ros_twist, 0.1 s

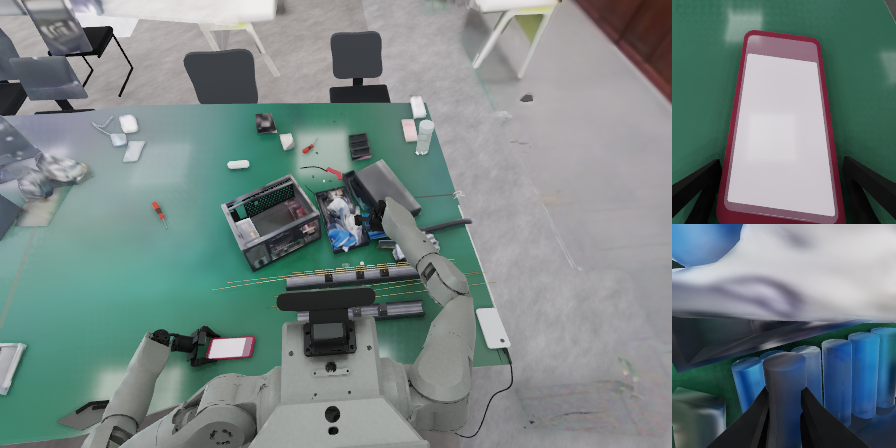R 763 -219 47, 18 17 -97, 98 -1 18, 19. L 289 449 16, -3 -76 -65, -100 2 2, 89. Camera -99 -12 1382, 56 -3 -83, -8 -100 -2

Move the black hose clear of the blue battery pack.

right_twist: {linear: {x: -0.005, y: -0.114, z: 0.014}, angular: {x: -0.11, y: -0.09, z: 0.17}}
right_gripper: {position: 0.008}
left_twist: {linear: {x: 0.021, y: -0.011, z: 0.116}, angular: {x: 0.02, y: 0.01, z: 0.02}}
left_gripper: {position: 0.090}
